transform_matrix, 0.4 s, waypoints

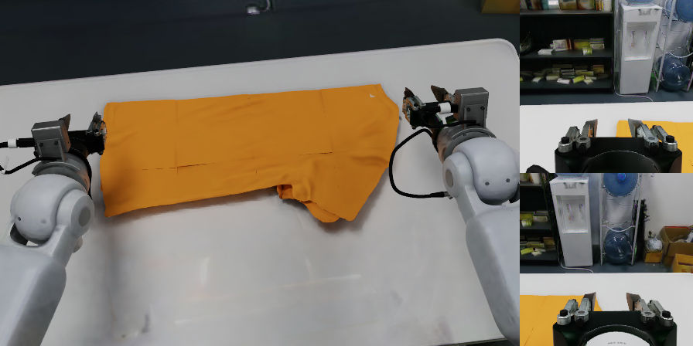R 750 -373 124, 85 -2 -53, -3 -100 0, 45. L 765 203 126, 85 -2 -53, -2 -100 0, 45. Camera 99 -14 1076, 48 -6 -87, -12 -99 0
right matrix: 0.526 -0.027 0.850 0.750 -0.015 -1.000 -0.022 -0.373 0.851 -0.001 -0.526 0.124; gripper: 0.045
left matrix: 0.526 -0.019 0.850 0.765 -0.011 -1.000 -0.016 0.203 0.850 -0.001 -0.526 0.126; gripper: 0.045

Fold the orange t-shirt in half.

done
